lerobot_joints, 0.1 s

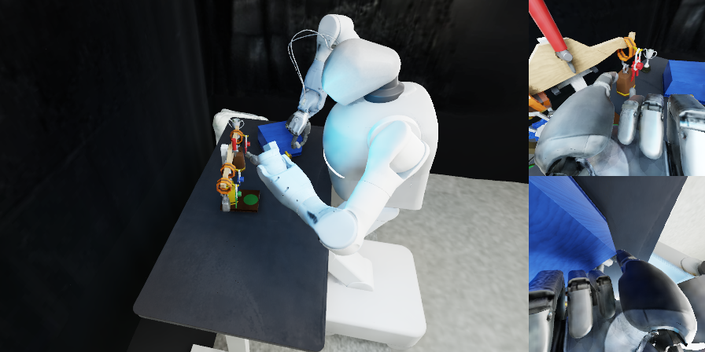R joints 149 -44 -113 122 -106 -42 -3, 258 -280 78, -4 10 -99, -87 -49 -2, 16, tips -51 -81 195, -47 -103 195, -27 -76 98, -7 -80 92, 11 -87 83. L joints 52 -44 32 109 61 -49 -17, 446 -18 211, 60 -80 5, -50 -42 -76, 39, tips -50 73 198, -49 121 198, -22 76 100, -3 78 94, 16 85 83. Camera 309 932 973, 7 -74 -67, -100 -10 0
{"right_j1.pos": 149.0, "right_j2.pos": -43.7, "right_j3.pos": -112.9, "right_j4.pos": 121.7, "right_j5.pos": -106.2, "right_j6.pos": -41.9, "right_j7.pos": -2.7, "right_grip.pos": 17, "right_thumb_x.pos": -51.2, "right_thumb_y.pos": -80.7, "right_thumb_z.pos": 195.0, "right_index_x.pos": -46.9, "right_index_y.pos": -102.9, "right_index_z.pos": 195.2, "right_middle_x.pos": -27.4, "right_middle_y.pos": -75.8, "right_middle_z.pos": 98.3, "right_ring_x.pos": -7.0, "right_ring_y.pos": -79.7, "right_ring_z.pos": 92.4, "right_little_x.pos": 10.6, "right_little_y.pos": -87.4, "right_little_z.pos": 83.4, "left_j1.pos": 52.1, "left_j2.pos": -43.8, "left_j3.pos": 32.2, "left_j4.pos": 108.6, "left_j5.pos": 60.7, "left_j6.pos": -49.2, "left_j7.pos": -16.6, "left_grip.pos": 40, "left_thumb_x.pos": -50.3, "left_thumb_y.pos": 72.7, "left_thumb_z.pos": 198.1, "left_index_x.pos": -49.4, "left_index_y.pos": 120.6, "left_index_z.pos": 198.3, "left_middle_x.pos": -22.1, "left_middle_y.pos": 76.0, "left_middle_z.pos": 99.8, "left_ring_x.pos": -2.7, "left_ring_y.pos": 77.8, "left_ring_z.pos": 94.4, "left_little_x.pos": 15.8, "left_little_y.pos": 84.7, "left_little_z.pos": 83.5}

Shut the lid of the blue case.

{"right_j1.pos": 148.4, "right_j2.pos": -43.8, "right_j3.pos": -112.4, "right_j4.pos": 121.5, "right_j5.pos": -106.3, "right_j6.pos": -41.7, "right_j7.pos": -2.9, "right_grip.pos": 42, "right_thumb_x.pos": -51.9, "right_thumb_y.pos": -79.4, "right_thumb_z.pos": 195.6, "right_index_x.pos": -47.5, "right_index_y.pos": -104.3, "right_index_z.pos": 195.9, "right_middle_x.pos": -27.4, "right_middle_y.pos": -75.8, "right_middle_z.pos": 98.3, "right_ring_x.pos": -7.0, "right_ring_y.pos": -79.7, "right_ring_z.pos": 92.3, "right_little_x.pos": 10.6, "right_little_y.pos": -87.4, "right_little_z.pos": 83.4, "left_j1.pos": 52.1, "left_j2.pos": -43.8, "left_j3.pos": 32.2, "left_j4.pos": 108.6, "left_j5.pos": 60.7, "left_j6.pos": -49.2, "left_j7.pos": -16.6, "left_grip.pos": 42, "left_thumb_x.pos": -50.2, "left_thumb_y.pos": 73.1, "left_thumb_z.pos": 198.1, "left_index_x.pos": -49.3, "left_index_y.pos": 120.4, "left_index_z.pos": 198.3, "left_middle_x.pos": -22.1, "left_middle_y.pos": 76.0, "left_middle_z.pos": 99.8, "left_ring_x.pos": -2.7, "left_ring_y.pos": 77.8, "left_ring_z.pos": 94.4, "left_little_x.pos": 15.7, "left_little_y.pos": 84.8, "left_little_z.pos": 83.4}
